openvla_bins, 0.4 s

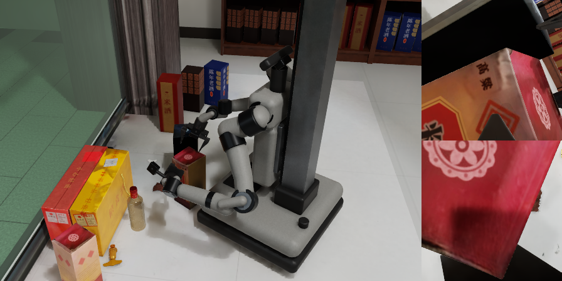R -93 23 1930, -41 87 29, -91 -42 0, 90. L -158 119 1827, 6 -42 91, 50 -77 -39, 0. Base. Camera 1379, 0 -83 -56

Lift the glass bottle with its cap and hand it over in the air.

117 57 140 91 127 129 254 101 154 95 127 100 161 57 128 128 128
